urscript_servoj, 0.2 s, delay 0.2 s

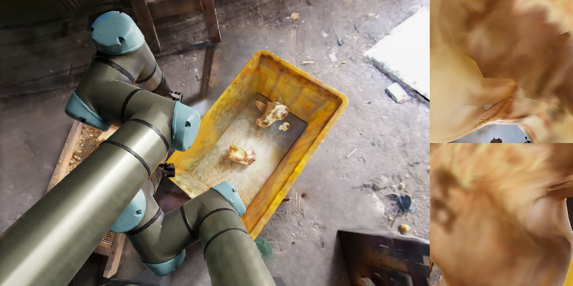R joints 122 -71 121 -165 -92 210, 438 191 349, 39 19 -90, 8 -98 -17, 60. L joints 71 -69 97 -121 -89 -14, 617 162 393, 5 2 -100, 8 100 3, 13. Camera 353 -44 967, 25 8 -96, 7 -100 -6
servoj([2.1263, -1.2450, 2.1050, -2.8827, -1.6106, 3.6626]) # right
rq_move(80) # right
servoj([1.2330, -1.2110, 1.6976, -2.1046, -1.5448, -0.2403]) # left
rq_move(219) # left

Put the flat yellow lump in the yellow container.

servoj([2.0790, -1.2857, 2.1541, -2.8919, -1.5946, 3.6310]) # right
rq_move(81) # right
servoj([1.1906, -1.2040, 1.6862, -2.0926, -1.5480, -0.2724]) # left
rq_move(242) # left
